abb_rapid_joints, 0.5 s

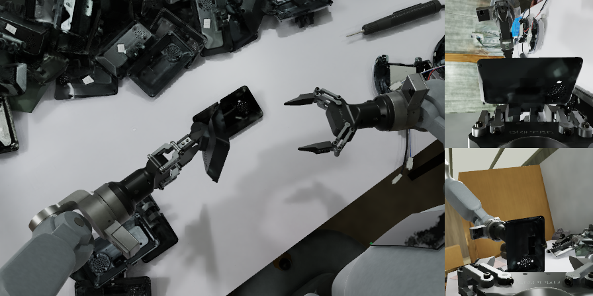R joints -92 66 32 112 30 -4 -60, 335 -56 197, 43 90 6, 89 -41 -21, 102. L joints 140 36 -46 -96 33 -24 -54, 412 104 186, 13 -97 -22, -6 21 -97, 50. Camera 162 222 947, 27 -18 -95, -57 -82 0
T_ROB_R: MoveAbsJ [-91.9,65.8,31.8,111.8,30.3,-4.2,-59.7], vmax, fine, tool0;
T_ROB_R: g_MoveTo 101.8;
T_ROB_L: MoveAbsJ [139.9,36.3,-46.0,-96.4,33.4,-24.3,-54.5], vmax, fine, tool0;
T_ROB_L: g_MoveTo 50.3;

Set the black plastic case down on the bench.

T_ROB_R: MoveAbsJ [-87.6,68.2,27.1,109.6,28.8,-3.8,-59.5], vmax, fine, tool0;
T_ROB_L: MoveAbsJ [156.8,42.0,-55.3,-95.8,26.4,-23.2,-65.9], vmax, fine, tool0;
T_ROB_L: g_MoveTo 17.8;
